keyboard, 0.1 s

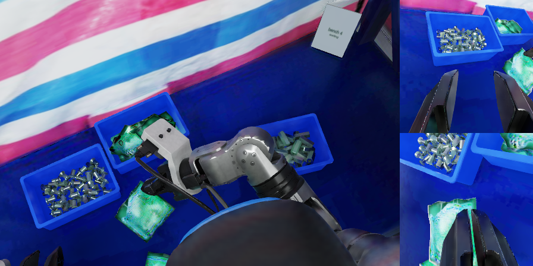R -86 696 197, -71 71 0, 52 52 68, 3. L -218 640 81, 8 50 86, 93 -35 12, 34. Camera 768, 0 92 39, 100 0 0

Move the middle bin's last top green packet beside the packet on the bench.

R> f9 s3 k1 q1 x3
